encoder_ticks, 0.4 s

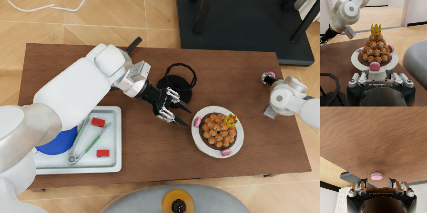R joints -12 46 -64 66 -71 -12 -43, 642 -451 244, 66 -39 -64, 51 86 0, 51. L joints 8 -65 55 -51 -41 -20 71, 442 -46 334, -34 -83 -45, -92 38 0, 45. Camera 158 198 1068, 39 -20 -90, -10 -98 18
1912,2568,1319,2798,1237,1916,1557,51,2139,1313,2669,1465,1579,1826,2857,45

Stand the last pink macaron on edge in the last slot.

1908,2588,1321,2746,1242,1925,1589,47,2136,1456,2672,1316,1624,1825,2801,49
